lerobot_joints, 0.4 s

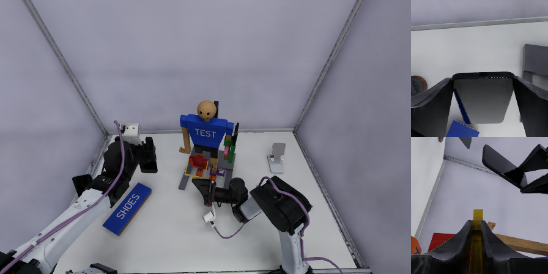R joints 31 118 39 76 -49 -111, 336 21 130, 17 98 -3, -32 8 94, 12. L joints -18 74 56 5 -14 -4, 416 216 272, 98 -5 -22, -5 -100 1, 70. Camera -79 -18 836, 69 -1 -72, -2 -100 0
{"right_j1.pos": 31.4, "right_j2.pos": 118.0, "right_j3.pos": 38.6, "right_j4.pos": 76.0, "right_j5.pos": -48.9, "right_j6.pos": -110.9, "right_grip.pos": 13, "left_j1.pos": -17.6, "left_j2.pos": 74.2, "left_j3.pos": 55.9, "left_j4.pos": 4.9, "left_j5.pos": -13.9, "left_j6.pos": -3.6, "left_grip.pos": 78}

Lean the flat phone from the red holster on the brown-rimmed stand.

{"right_j1.pos": 31.4, "right_j2.pos": 118.0, "right_j3.pos": 38.6, "right_j4.pos": 76.0, "right_j5.pos": -48.9, "right_j6.pos": -110.9, "right_grip.pos": 0, "left_j1.pos": -8.1, "left_j2.pos": 78.8, "left_j3.pos": 62.9, "left_j4.pos": -3.0, "left_j5.pos": -5.7, "left_j6.pos": -3.7, "left_grip.pos": 32}
